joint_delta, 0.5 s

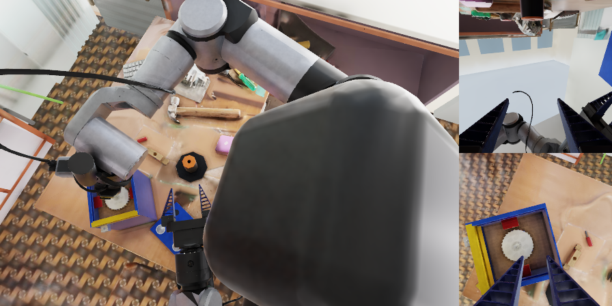R joints -92 -45 76 -96 -72 70 -32, 471 -42 215, 40 14 -91, 32 -95 0, 35. L joints -46 47 -98 -103 -108 45 121, 281 -74 185, 42 -91 0, 91 42 0, 75. Camera 131 17 889, 9 -31 -95, -96 -29 0

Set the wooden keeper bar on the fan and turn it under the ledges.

R533401495444489474457501 L500500500500500500500501
